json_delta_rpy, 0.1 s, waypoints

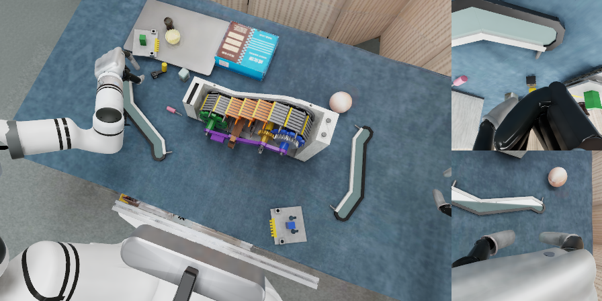R 349 -408 218, 43 40 -81, 88 -1 47, 31, tips 3 97 123, -7 125 146, -14 81 85, -30 80 74, -46 82 66. L 446 368 64, 46 -45 -76, 70 71 1, 26, tips 8 97 121, 27 120 144, 22 86 74, 40 82 70, 57 84 62. Camera 138 -5 751, 24 8 -97, 33 -94 1

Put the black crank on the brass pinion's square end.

{"right": {"position": {"x": 0.2, "y": 0.2, "z": 0.3}, "rotation": {"roll": 0.0, "pitch": 0.1, "yaw": 0.0}, "grip": 0.34, "thumb": {"thumb_x": 0.0, "thumb_y": 0.4, "thumb_z": -0.6}, "index": {"index_x": 0.0, "index_y": -0.2, "index_z": -0.1}, "little": {"little_x": -0.1, "little_y": -0.1, "little_z": 0.2}}, "left": {"position": {"x": 5.0, "y": 0.5, "z": -10.9}, "rotation": {"roll": -1.0, "pitch": -1.0, "yaw": 3.4}, "grip": 0.34, "thumb": {"thumb_x": -0.1, "thumb_y": 0.3, "thumb_z": -0.5}, "index": {"index_x": 0.0, "index_y": -0.6, "index_z": -0.2}, "little": {"little_x": 0.0, "little_y": 0.0, "little_z": 0.1}}}
